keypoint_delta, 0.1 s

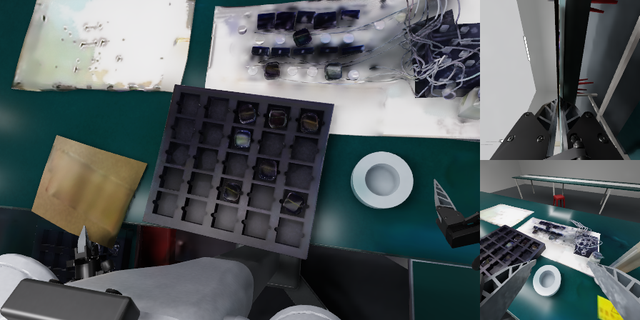R 215 555 57, -21 59 78, 96 -2 27, 82. L -657 871 -37, -20 0 98, 0 100 0, 2. Camera 879, -22 96 16, 98 22 0

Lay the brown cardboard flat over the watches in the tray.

L500468500500495500500504500
